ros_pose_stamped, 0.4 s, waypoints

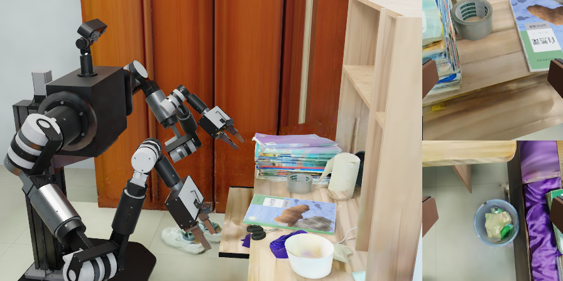R 606 -515 127, 52 0 -85, 0 -100 0, 74. L 613 102 174, 76 -17 -62, -22 -98 0, 74. Base. Camera 809 -1693 843, -16 93 -34, 99 17 0
right_pose: {position: {x: 0.6058, y: -0.5153, z: 0.1267}, orientation: {x: 0.963, y: 0.001, z: 0.271, w: 0.000}}
right_gripper: {position: 0.0740}
left_pose: {position: {x: 0.6133, y: 0.1025, z: 0.1745}, orientation: {x: 0.896, y: -0.098, z: 0.431, w: 0.049}}
left_gripper: {position: 0.0740}
base: {forward: 0.0000, left: 0.0000, turn_left: 0.000}

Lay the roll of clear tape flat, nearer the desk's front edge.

right_pose: {position: {x: 0.6060, y: -0.5151, z: 0.1267}, orientation: {x: 0.963, y: 0.001, z: 0.270, w: 0.000}}
left_pose: {position: {x: 0.6133, y: 0.1025, z: 0.1744}, orientation: {x: 0.896, y: -0.098, z: 0.430, w: 0.048}}
base: {forward: 0.0192, left: 0.0004, turn_left: -0.003}
